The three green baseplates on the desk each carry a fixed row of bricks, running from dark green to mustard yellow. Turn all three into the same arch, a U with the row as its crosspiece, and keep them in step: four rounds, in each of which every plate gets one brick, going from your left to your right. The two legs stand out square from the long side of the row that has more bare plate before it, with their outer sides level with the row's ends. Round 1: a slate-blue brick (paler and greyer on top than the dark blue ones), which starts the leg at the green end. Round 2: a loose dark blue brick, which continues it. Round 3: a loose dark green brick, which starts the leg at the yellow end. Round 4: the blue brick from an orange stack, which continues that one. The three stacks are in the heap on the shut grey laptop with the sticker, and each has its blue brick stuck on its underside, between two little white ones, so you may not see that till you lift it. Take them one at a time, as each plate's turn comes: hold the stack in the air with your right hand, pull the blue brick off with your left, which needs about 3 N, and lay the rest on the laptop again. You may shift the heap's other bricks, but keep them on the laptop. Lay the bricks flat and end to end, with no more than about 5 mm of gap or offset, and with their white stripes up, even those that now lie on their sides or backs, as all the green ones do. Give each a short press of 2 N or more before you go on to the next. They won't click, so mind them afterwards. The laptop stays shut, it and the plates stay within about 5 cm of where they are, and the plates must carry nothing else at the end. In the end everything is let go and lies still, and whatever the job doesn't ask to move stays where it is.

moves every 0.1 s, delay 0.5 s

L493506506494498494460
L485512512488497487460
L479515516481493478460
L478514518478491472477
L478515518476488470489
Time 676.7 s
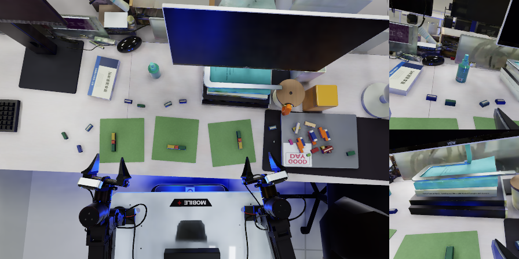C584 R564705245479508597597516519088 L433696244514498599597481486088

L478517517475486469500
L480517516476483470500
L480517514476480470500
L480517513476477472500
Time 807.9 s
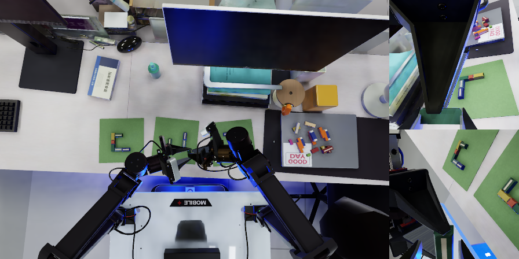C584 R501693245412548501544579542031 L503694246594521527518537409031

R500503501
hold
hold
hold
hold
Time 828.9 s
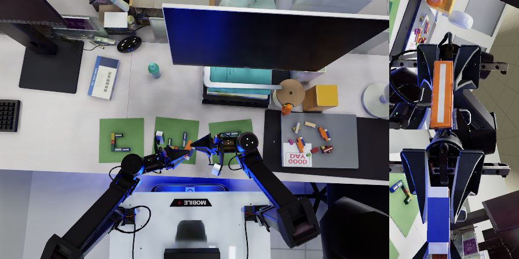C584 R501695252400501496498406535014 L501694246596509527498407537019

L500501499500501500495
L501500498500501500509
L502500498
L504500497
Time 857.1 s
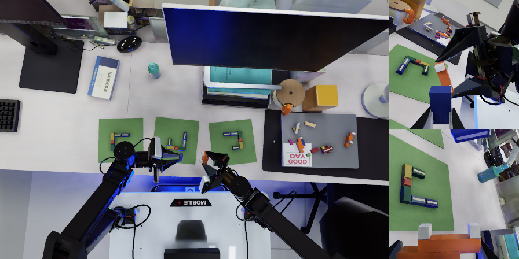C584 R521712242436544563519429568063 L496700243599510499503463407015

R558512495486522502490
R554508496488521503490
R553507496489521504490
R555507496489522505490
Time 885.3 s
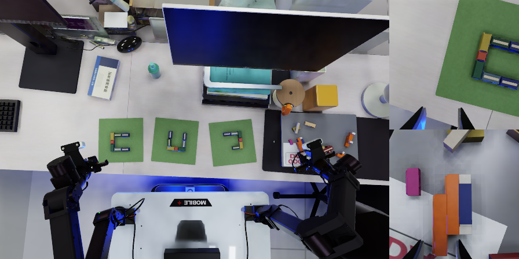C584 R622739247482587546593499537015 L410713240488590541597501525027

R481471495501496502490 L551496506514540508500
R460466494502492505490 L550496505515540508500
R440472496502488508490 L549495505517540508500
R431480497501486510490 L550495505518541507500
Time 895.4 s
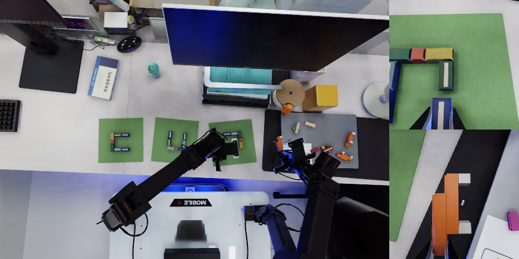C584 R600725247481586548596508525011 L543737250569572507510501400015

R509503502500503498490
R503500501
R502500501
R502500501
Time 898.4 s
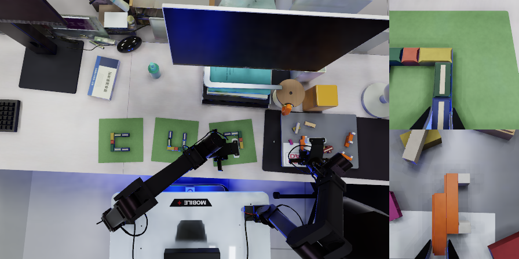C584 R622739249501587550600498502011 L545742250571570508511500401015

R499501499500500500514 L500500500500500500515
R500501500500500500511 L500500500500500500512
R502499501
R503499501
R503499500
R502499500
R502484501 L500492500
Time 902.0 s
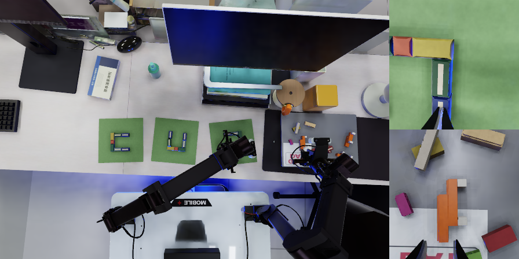C584 R622732249500587549600499501023 L545740250523596513516509402000

L503499502501500499500
L502492501
L502486501
L501489500
L500495499
L499500498
hold
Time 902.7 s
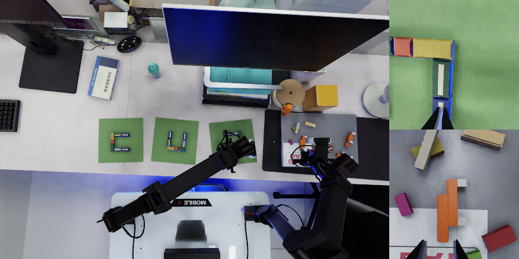C584 R622732249500587549600499501023 L545740250523596513516510402000

hold
R493488496499501501537 L492490498500499500540
R487476492498502501537 L484480497500497500540
R465468487495506501524 L467475497500491498540
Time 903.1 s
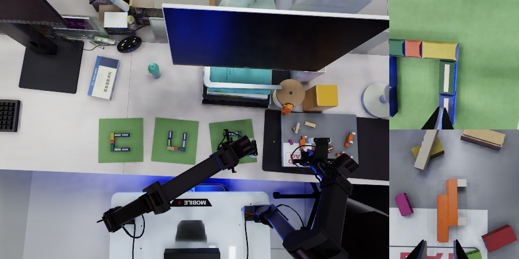C584 R622732249500587549600499501023 L546737250524596514516510402000

R447468482492511502506 L452476499501486497530
R437471480492514502500 L441481500501480496517
R439475479494517502500 L437484502502477495507
R455482483496515501500 L436486500502475495500
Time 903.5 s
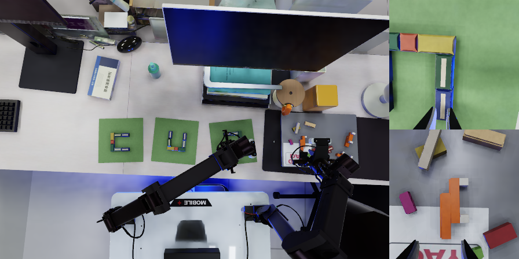C584 R621729248500587549600500501045 L543737249522597513517509402020

R471487487498512500500 L436487501502473495500
R488495493498508499500 L436488501502472495500
R498498497499505499500 L434488500503471495500
R504501499499503499500 L434488499503470496500
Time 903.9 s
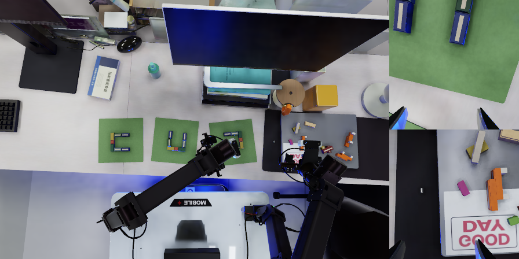C584 R600715243503590544600500493059 L523730247520597516534509406060

R503501500 L433489499503469496500
R503500500 L432490499503469496500
R502500500 L431491498503469497500
L430491497503470497500
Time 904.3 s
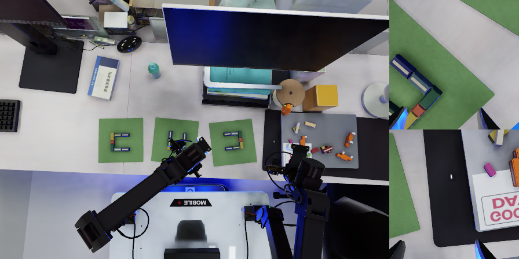C584 R589711239507591542599500483059 L497725245517596524564508423060

L430492496503471498500
L430492496503472498500
L430493495503474499500
L432493495503476499500
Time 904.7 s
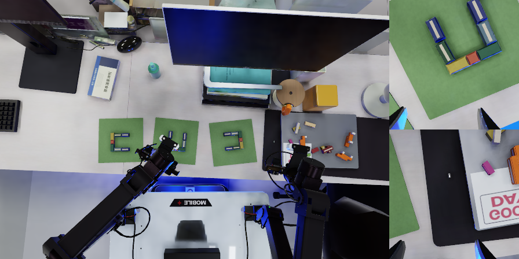C584 R590711239508591541598500481059 L469720244509593535591507458060

L435493494503479498500
L439493495503483499500
L442494495502486499500
L456496497502491499500
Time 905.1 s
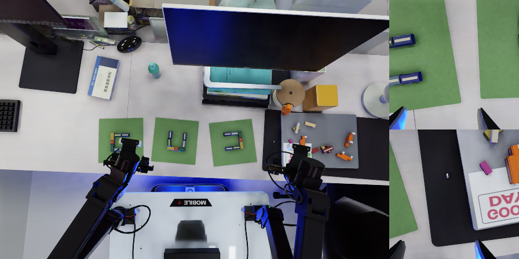C584 R590711239509591541598499481059 L441717243497591541600505496060

L467496499502495500500
L485496502
L495497503
L500498503
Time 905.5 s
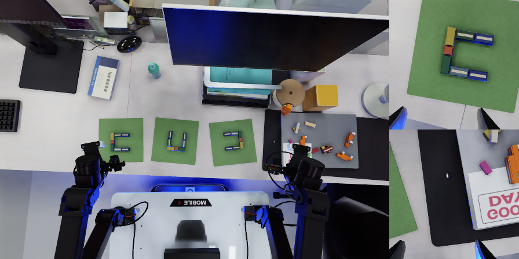C584 R590711239509591541598499481059 L417714241487590542597502524060

L500498503
L500498503
L500498503
L499498503
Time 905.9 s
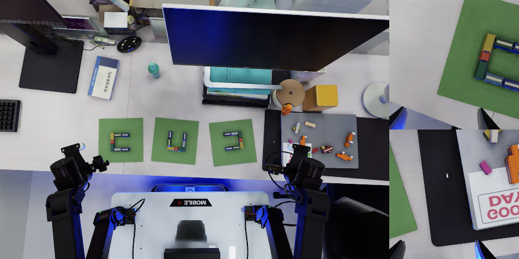C584 R590711239509591541598499481059 L408714239485590541595502530060

L499499502
hold
hold
hold
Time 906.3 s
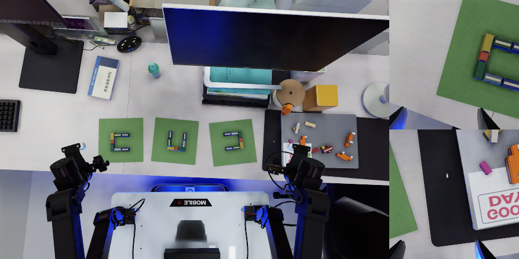C584 R590711239509591541598499481059 L409713240485590542596502529060

hold
hold
hold
hold
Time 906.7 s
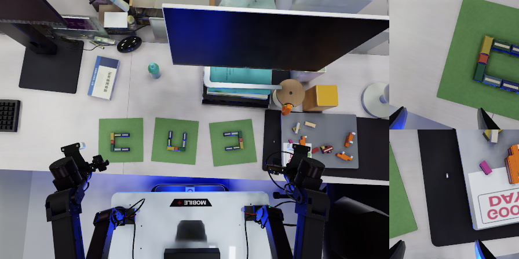C584 R590711239509591541598499481059 L408713240485589543596502529060

hold
hold
hold
hold
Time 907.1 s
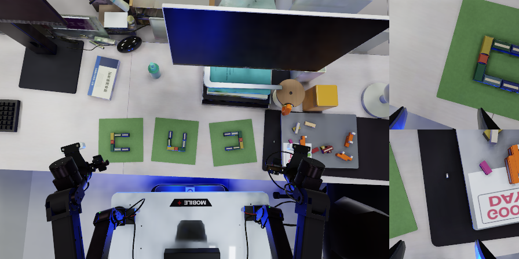C584 R590711239509591541598499481059 L408713240485589543596502529060

hold
hold
hold
hold
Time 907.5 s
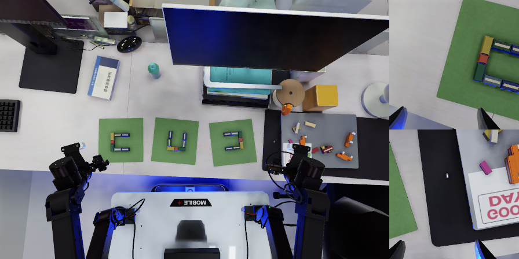C584 R590711239509591541598499481059 L408713240485589543596502529060

done
